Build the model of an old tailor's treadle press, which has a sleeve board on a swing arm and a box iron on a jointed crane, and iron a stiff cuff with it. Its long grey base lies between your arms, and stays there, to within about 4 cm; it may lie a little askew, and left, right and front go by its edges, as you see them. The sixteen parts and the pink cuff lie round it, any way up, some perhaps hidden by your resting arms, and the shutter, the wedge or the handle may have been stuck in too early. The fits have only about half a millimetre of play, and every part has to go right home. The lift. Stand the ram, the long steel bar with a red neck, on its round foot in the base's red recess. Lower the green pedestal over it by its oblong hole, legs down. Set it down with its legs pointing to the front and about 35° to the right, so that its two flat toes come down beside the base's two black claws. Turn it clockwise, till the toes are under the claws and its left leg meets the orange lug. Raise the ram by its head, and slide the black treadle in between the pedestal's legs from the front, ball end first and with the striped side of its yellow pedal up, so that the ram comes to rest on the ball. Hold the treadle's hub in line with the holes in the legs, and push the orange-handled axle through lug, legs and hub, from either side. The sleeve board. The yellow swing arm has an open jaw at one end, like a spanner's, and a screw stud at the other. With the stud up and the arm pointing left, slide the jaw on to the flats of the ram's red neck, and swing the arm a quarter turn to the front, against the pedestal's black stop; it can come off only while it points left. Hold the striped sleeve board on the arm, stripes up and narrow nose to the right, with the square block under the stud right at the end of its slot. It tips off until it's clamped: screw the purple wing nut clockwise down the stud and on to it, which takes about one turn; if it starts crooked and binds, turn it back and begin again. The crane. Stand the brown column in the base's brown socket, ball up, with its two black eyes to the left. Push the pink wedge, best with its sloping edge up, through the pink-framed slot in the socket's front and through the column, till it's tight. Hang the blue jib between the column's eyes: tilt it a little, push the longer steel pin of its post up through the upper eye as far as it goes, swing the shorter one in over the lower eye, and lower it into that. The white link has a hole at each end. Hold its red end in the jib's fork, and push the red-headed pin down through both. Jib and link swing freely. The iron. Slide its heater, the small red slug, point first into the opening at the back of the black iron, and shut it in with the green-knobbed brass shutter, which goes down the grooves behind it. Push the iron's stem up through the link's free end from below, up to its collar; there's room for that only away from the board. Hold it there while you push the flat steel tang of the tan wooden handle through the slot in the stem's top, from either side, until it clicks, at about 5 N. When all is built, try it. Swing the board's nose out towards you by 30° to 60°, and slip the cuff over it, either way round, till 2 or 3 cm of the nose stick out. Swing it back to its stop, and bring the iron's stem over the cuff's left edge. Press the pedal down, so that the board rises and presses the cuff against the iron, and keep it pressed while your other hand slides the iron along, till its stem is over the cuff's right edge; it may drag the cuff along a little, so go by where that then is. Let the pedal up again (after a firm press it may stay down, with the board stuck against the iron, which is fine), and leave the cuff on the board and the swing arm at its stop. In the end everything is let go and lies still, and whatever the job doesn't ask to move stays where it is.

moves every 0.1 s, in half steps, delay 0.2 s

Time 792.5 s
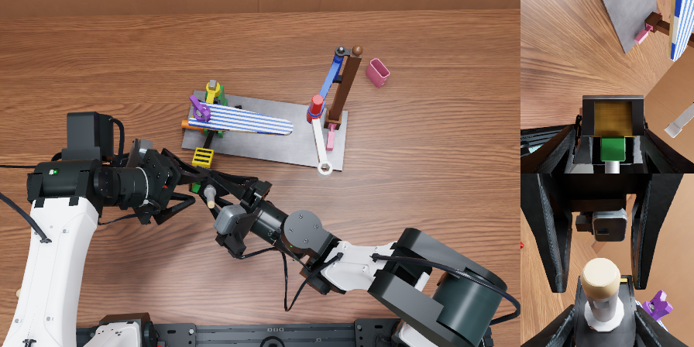C571 R475679309416494553544435562040 L473676307572566520544434560047

L497506500
L499498498500498503500
L497492500
L497488500500498506500
L496484501500498506500
L495480504502498506500
R503502503 L495476504504498507500
R503502503 L497476505505498506500
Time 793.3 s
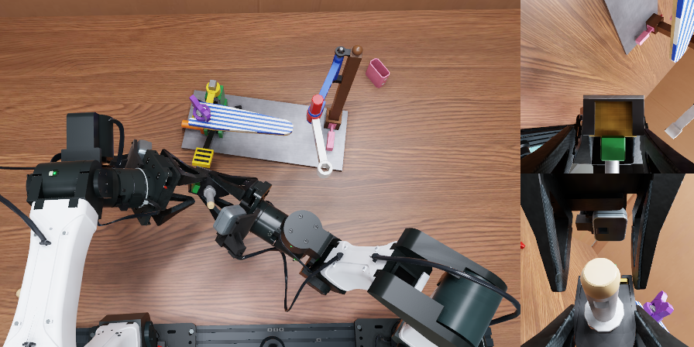C571 R475679309415494553544435563040 L473676306571567520544435561047

R503504503 L497478505505498506500
R503504503 L498480507505500503500
R504504505 L498480507
R504504505 L498480507
R503504503 L498482507
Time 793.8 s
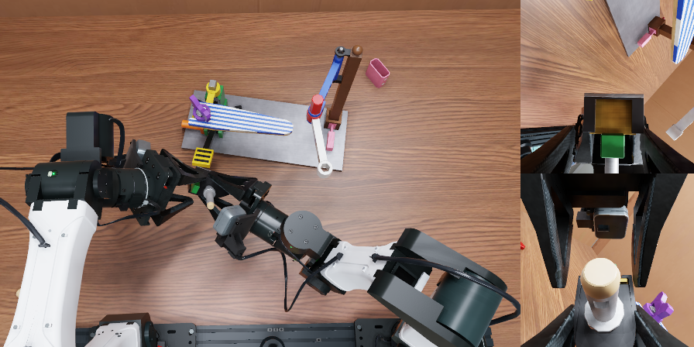C571 R475679309415494553544435562040 L472675306569569520545436562047

R503504503 L498482507
R503504503 L498482507
R504504505 L498482507
R503504503 L498482507
R503504503 L500484506
R500504500 L501488504
R497504497 L503490503
R497504497 L503492503
R498504494 L503492503
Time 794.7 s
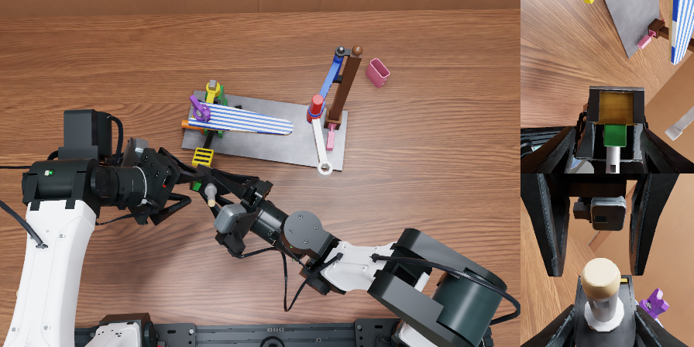C571 R476679310417494555546435561040 L472674306568570521546437562047

R498504494 L504492502
R498504494 L504492502
R498504494 L503492503
R498504494 L504492502
R498504494 L504492502
R498504494 L504492502
R498504494 L505492503
R498504494 L504492502
R496504495 L504492502
R497504497 L504492502
R497504497 L504494505
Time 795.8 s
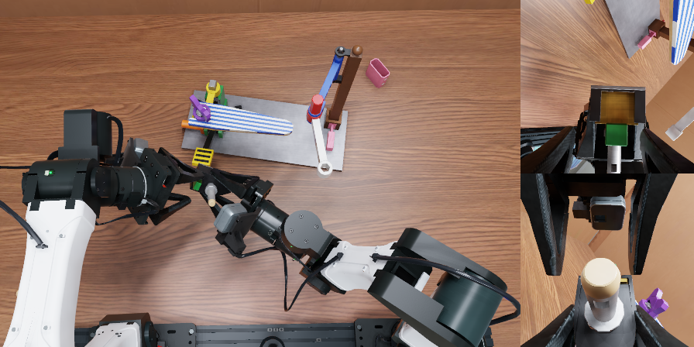C571 R476679310417494555545435561040 L472674306568570521546437562047

R497504497 L504494505502502499500
R497504497 L505492506
R497504497 L507492508503504497500
R497504497 L507496505
R499504498 L508498503
R499504498 L507500502
L507500502
L505500503
L505500503
L505500503
L507502502
L507502502
L507500502
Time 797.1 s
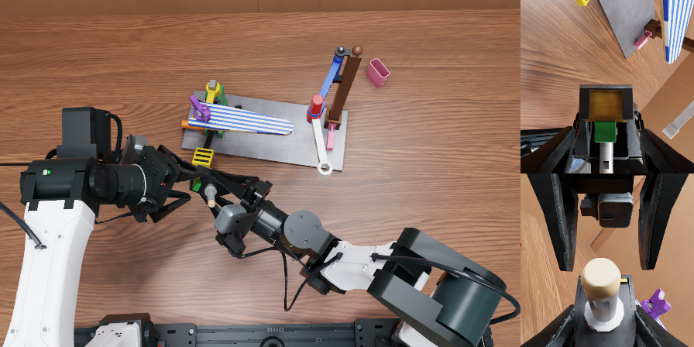C571 R475679310416494554545435562040 L472673307568570522547436561047

L506500500
L506500500
L504500502
L504500502
L506500500
L506500500
L506500500
L506500500
L504500502
L504500502
L504498502
L504498502
L504498502
L506498500
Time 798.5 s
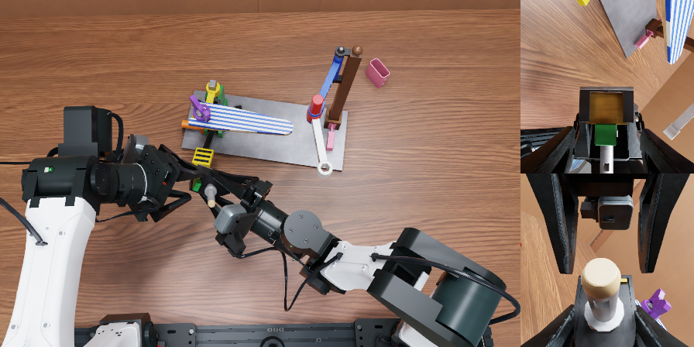C571 R475679310416494554545435562040 L472673307568570521547436561047

L506498500
L503498500
L503498500500502497460
L503498500500502497460
L503498500500502497476
L503496503502500499486
L503496503502500499486
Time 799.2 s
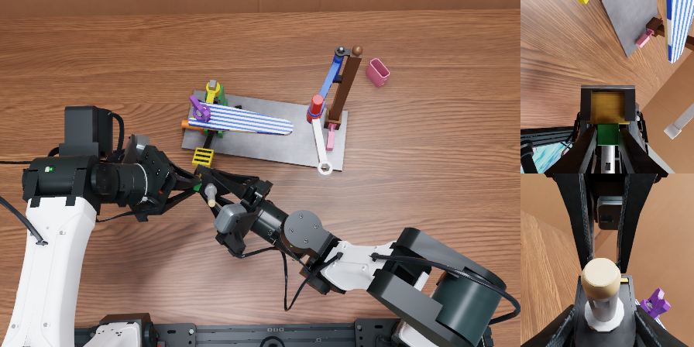C571 R475679310416494555545435562040 L472673307568570521547436561015

L503496503500500497486
L503496503
L503496503
L503496503
L503496503
L501496502
L501496502
L503496500
L503496500
L503496500
L503496500
L503496500
L503496500
hold
L501496502
L501496502
hold
hold
L503496500
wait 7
L502494493
L502490487501500502490
L503486482
L503482476
L503480473
L503480473
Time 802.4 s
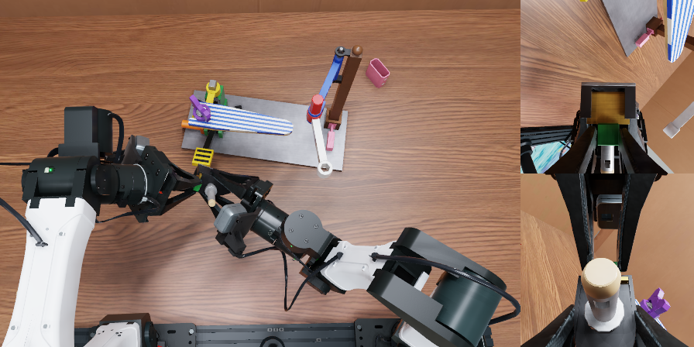C571 R475679310416494555545435562040 L472673306569570521547436561015

L503482476
L503484479
L503486482
L496496480500498506490
L493502480497496508490
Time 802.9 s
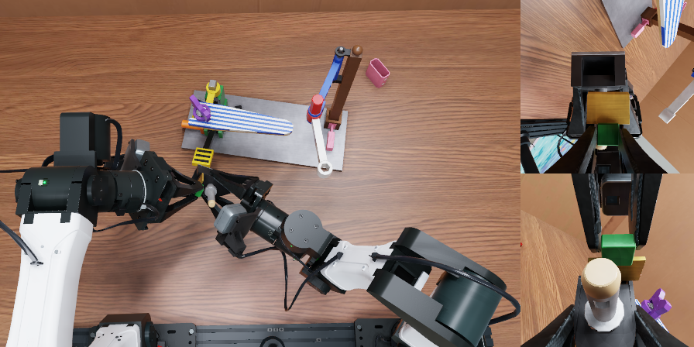C571 R475679310416494554544435562040 L474667303571567521546433559015

L493504480497496508490
L491508484495496510490
L489510488495496510490
L489514491496496511490
L489514494496496511490
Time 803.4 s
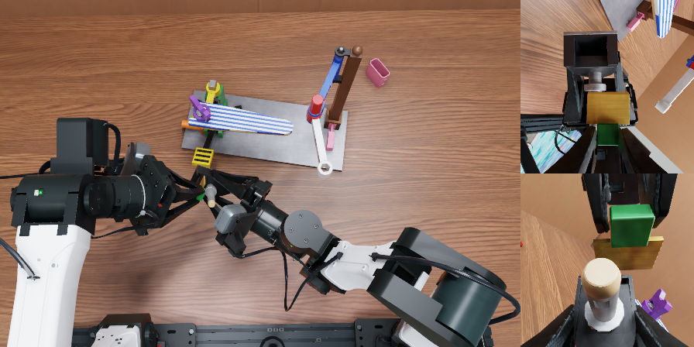C571 R475679310416494554544435562040 L475665301572566522545433559015

L489514494496496511490
L489514494496496511490
L489514494496496511490
L488514495496496511490
L488514495496496511490
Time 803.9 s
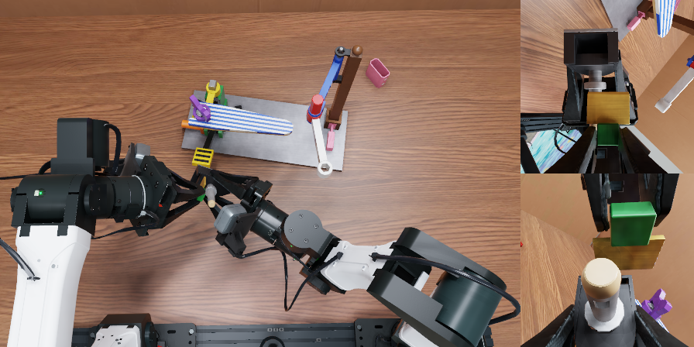C571 R475679310416494554544435562040 L475665300572566521545433559015

L488514495496496511490
L488514495496496511490
L488514495496496511490
L488516495496496511490
L488514495498496510490
L489512496499498508490
L490512495499498508490
L492514497497498508490
L492514497498498507490
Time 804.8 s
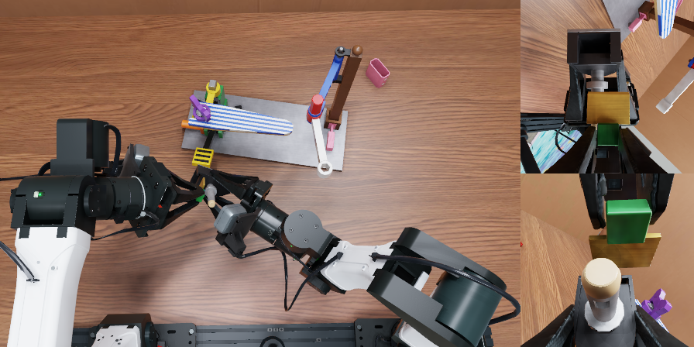C571 R475679310416494554545435562040 L475665300571567522545434560015

L492512497498498507490
L492512497498498507490
L492512497498498507490
L492512497498498507490
L492512497498498507490
L492512497498498507490
L495510497
L496510498
L497508497
L499508498
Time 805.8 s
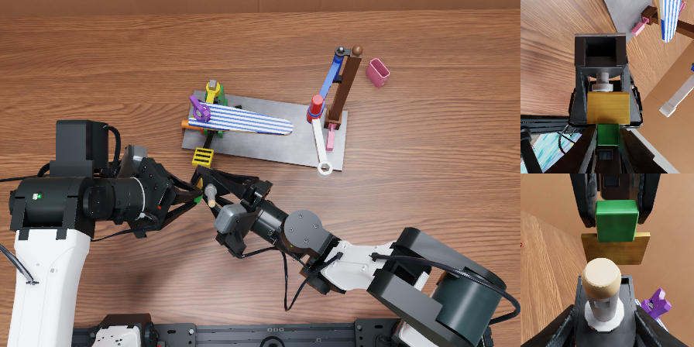C571 R475679310416494554545435562040 L474666300568569523546435560015

L499508498
L488492495
L476476491501500502490
L466476495507500505490
L459488499511502506490
L455518491509504519490
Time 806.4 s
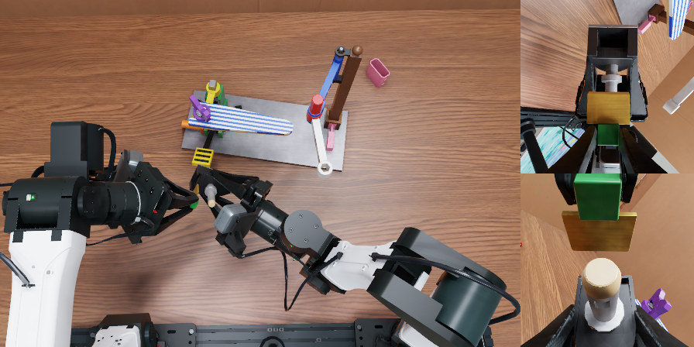C571 R475679310416494554545435562040 L471664297567571522547437562015

L452538491511506530490
L450560491510506539490
L445580489505504546490
L445592498504502550490
L446594502502502551490
